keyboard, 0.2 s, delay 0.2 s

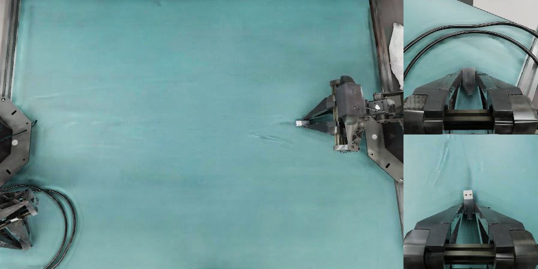R 251 777 197, -71 70 2, 2 0 100, 13. L -366 773 -62, 32 69 -65, -90 0 -44, 16. Camera 794, 1 98 21, 100 -1 0

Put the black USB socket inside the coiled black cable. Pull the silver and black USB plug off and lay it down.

R> z23 L> f1 w1 z22
